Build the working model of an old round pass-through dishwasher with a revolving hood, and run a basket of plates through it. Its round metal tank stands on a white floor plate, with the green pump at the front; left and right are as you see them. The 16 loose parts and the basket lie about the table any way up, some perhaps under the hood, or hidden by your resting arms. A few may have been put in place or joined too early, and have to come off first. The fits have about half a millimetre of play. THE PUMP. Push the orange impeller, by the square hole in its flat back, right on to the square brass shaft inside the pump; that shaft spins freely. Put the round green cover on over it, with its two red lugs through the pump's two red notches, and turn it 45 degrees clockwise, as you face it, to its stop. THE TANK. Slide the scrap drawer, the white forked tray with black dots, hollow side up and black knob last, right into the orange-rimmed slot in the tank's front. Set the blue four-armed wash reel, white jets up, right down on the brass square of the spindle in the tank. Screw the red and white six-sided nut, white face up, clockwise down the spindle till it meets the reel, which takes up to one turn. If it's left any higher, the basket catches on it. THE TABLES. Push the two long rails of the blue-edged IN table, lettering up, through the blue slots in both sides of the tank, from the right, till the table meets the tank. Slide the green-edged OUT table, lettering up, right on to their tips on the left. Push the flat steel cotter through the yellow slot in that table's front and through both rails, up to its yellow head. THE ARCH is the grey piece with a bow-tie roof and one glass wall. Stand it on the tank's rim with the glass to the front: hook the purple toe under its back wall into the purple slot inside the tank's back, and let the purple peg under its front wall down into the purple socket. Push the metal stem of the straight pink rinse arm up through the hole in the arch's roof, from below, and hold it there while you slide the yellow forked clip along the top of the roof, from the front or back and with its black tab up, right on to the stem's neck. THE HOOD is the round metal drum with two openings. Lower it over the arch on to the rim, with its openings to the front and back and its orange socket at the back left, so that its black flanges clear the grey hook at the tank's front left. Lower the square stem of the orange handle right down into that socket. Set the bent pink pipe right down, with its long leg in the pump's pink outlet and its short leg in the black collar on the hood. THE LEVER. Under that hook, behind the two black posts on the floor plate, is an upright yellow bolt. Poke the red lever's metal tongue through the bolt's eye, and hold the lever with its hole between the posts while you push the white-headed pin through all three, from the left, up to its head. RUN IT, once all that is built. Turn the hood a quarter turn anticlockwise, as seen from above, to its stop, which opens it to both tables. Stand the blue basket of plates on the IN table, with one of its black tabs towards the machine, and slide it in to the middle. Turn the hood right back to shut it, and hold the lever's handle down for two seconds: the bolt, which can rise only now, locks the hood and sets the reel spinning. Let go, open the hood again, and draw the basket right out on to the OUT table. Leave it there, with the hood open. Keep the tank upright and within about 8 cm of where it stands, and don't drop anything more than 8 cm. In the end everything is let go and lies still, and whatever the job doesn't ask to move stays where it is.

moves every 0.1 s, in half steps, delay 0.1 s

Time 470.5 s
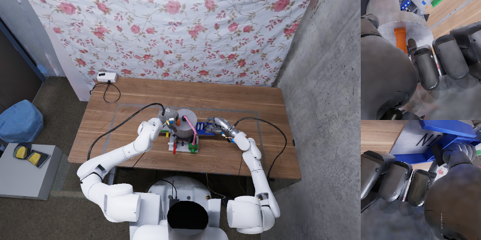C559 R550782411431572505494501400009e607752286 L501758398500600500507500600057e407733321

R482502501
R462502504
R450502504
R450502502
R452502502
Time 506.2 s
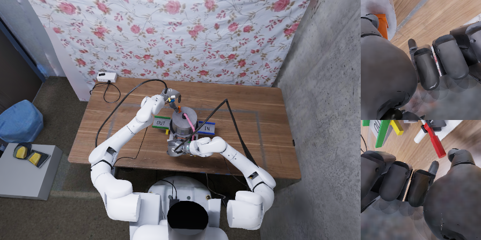C559 R503788373509581558599500485023e604743313 L504758431500600500513500599058e418728336

R489524519
R491520518
R493518518
R493516514
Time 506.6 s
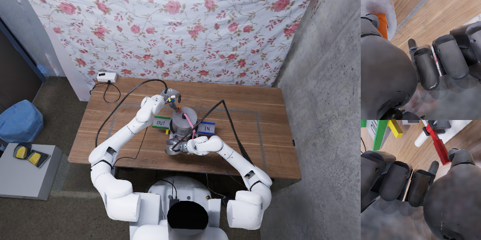C559 R500793377508581558599500485023e601745314 L504758431500600500513500599058e418728336

R496510510500498500500
R500510508
R502510510
R502512510
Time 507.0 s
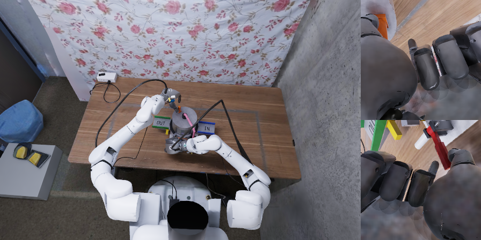C559 R499795379508581558599500486023e600745315 L504758431500600500513500599058e418728336

R500512510
R502510508
R502504502
R500500502
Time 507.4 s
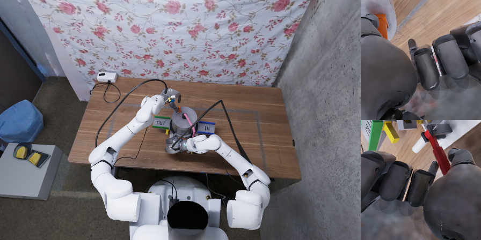C559 R500797381508581558599500486023e600745316 L504758431500600500513500599058e418728336

R500500502502500498475
R500500502502500498475
R500498502502500500490
R500498502500500500490
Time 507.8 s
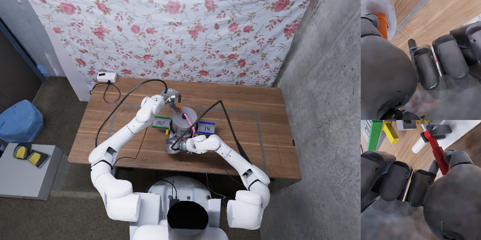C559 R500798381508581558599499486012e599745316 L504758431500600500513500599058e418728336

R500498502500500500490
hold
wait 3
R500504500512502499490
R500510500522502501490
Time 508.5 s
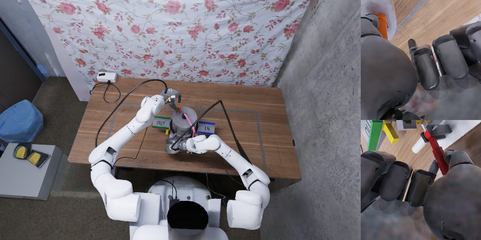C559 R500798381509580559599499486012e600745315 L504758431500600500513500599058e418728336

R500512496526502501490
R502512496528502501490
R502512498528500499490
R502512498526500497490
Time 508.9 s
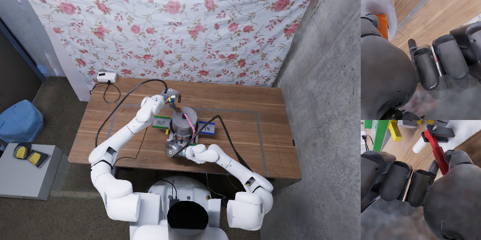C559 R499800381509569572599502486012e603748307 L504758431500600500513500599058e418728336

R502512498526500497490
R502514498528502497490
R502512500528502497490
R502512500526500497490
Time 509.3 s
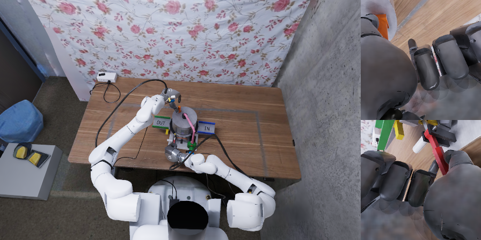C559 R500803381511550586599502486012e605750300 L504758431500600500513500599058e418728336

R502508498514500499490
R502504498
hold
R502502498
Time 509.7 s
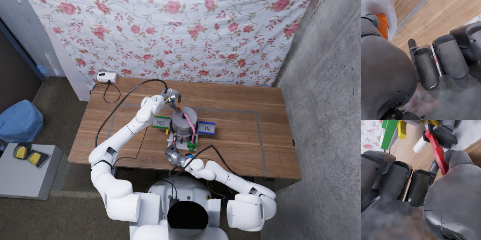C559 R499803382511543590599503486012e605751297 L504758431500600500513500599058e418728336

R502502498
R502502498
R502502498
R502502498
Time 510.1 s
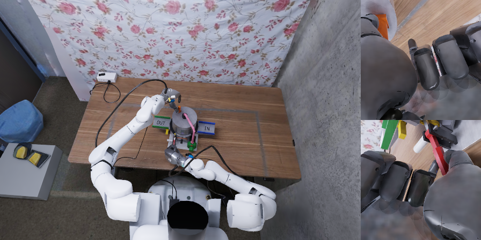C559 R499803382511543590599503486012e605751297 L504758431500600500513500599058e418728336

hold
hold
hold
hold
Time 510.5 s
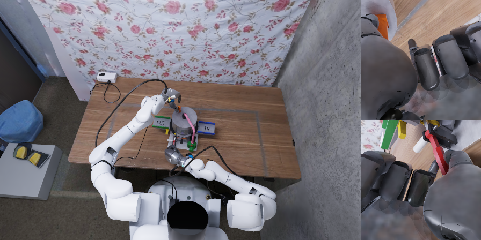C559 R499803381511542590599503486012e605751296 L504758431500600500513500599058e418728336

hold
hold
hold
hold
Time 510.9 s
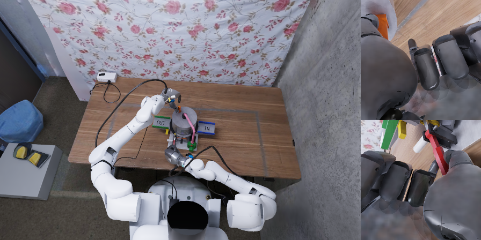C559 R500803381511542590599503486012e605751296 L504758431500600500513500599058e418728336

hold
hold
hold
hold
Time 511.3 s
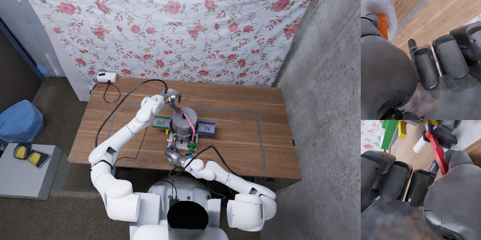C559 R500803381511542590599503486012e606751296 L504758431500600500513500599058e418728336

hold
hold
hold
hold
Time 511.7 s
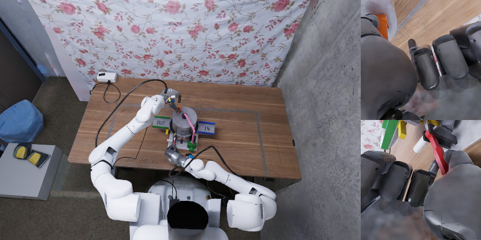C559 R500803381511542590599503486012e606751296 L504758431500600500513500599058e418728336

hold
hold
hold
hold
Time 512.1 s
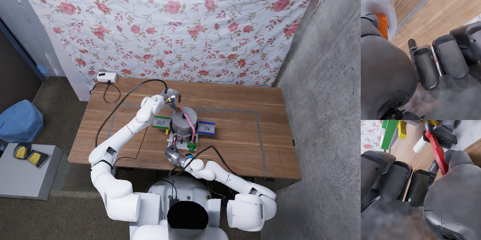C559 R500803381511542590599503486012e606751296 L504758431500600500513500599058e418728336

hold
hold
hold
hold
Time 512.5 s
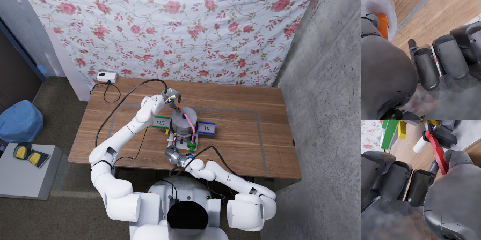C559 R500803381511542590599503486012e605751297 L504758431500600500513500599058e418728336

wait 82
R500494500488502501490
R500488498476502503490
R500484500470500501490
R500484502468500502490
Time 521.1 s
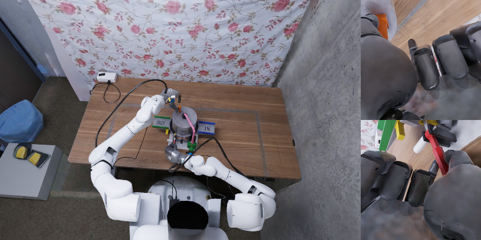C559 R500802381511553584599503485012e605750300 L504758431500600500513500599058e418728336

R500484504468500504490
R500484504468500506490
R500484504470500503490
R500486506472500503490
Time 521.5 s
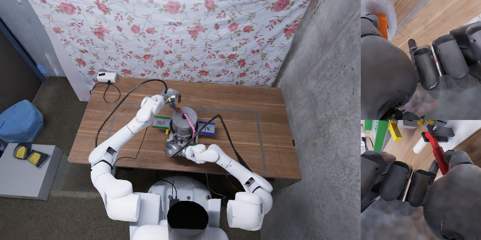C559 R499799380510572569599502484012e602748308 L504758431500600500513500599058e418728336

R500492506486498503490
R500496504
hold
hold
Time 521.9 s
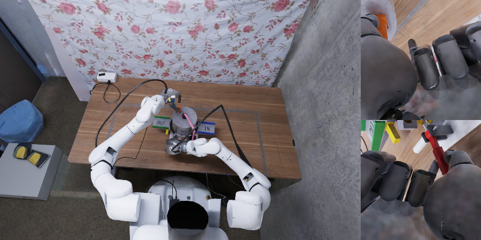C559 R500798381508578562599502485012e600747312 L504758431500600500513500599058e418728336

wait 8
R500498502500500500518
R500498502500500500518
R498498502500502500511
hold
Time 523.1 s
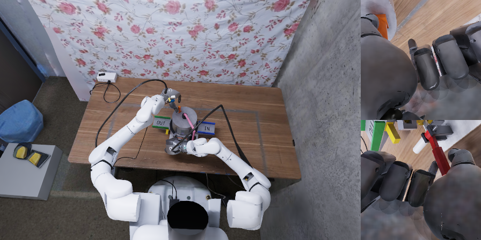C559 R500798381509578562599501485024e600747312 L504758431500600500513500599058e418728336

R494496500
R494496498
R494496498
R496478490
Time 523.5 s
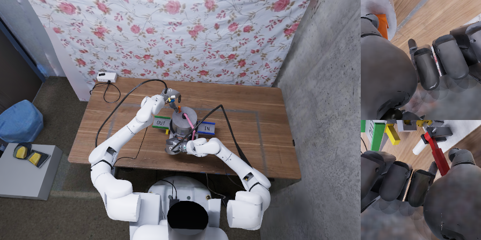C559 R500798381509578562599501484025e600747312 L504758431500600500513500599058e418728336

R495456478
R517434475498504510500
R541424478495512516500
R569420487493520522500
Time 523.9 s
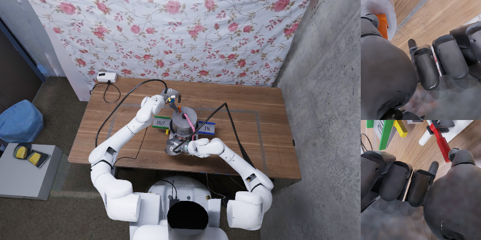C559 R502789376507580559598505482025e604745309 L504758431500600500513500599058e418728336

R580416488491524526500
R584440500495526516500
R574460508496524510500
R568470507494524508500
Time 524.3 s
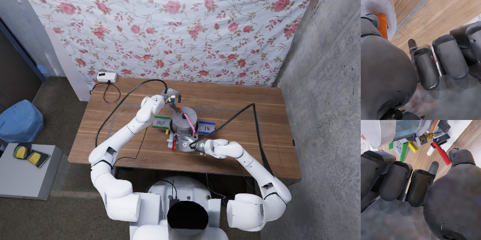C559 R517775374504584554592517466025e618739298 L504758431500600500513500599058e418728336

R544480506496516504500
R547488510498516502500
R561488511496522502500
R573488517494526500500
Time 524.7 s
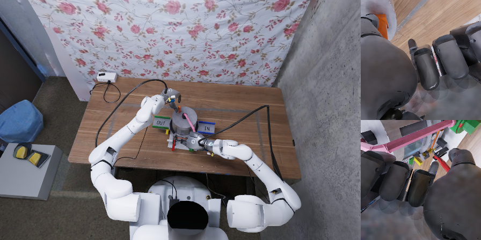C559 R528772375508586550586519453025e623734291 L504758431500600500513500599058e418728336

R545492510498516500500
R545494518498516502500
R555496523494520506500
R572496535494526506500
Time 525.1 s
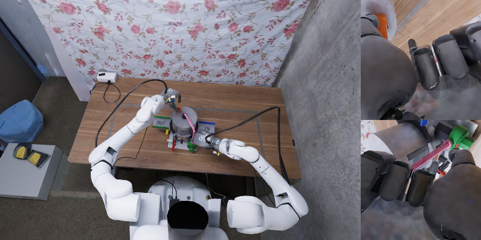C559 R538770378514588546579518442025e627731285 L504758431500600500513500599058e418728336

R549498522496518504500
R543500526496514508500
R546502536495516512500
R552504540495518512500
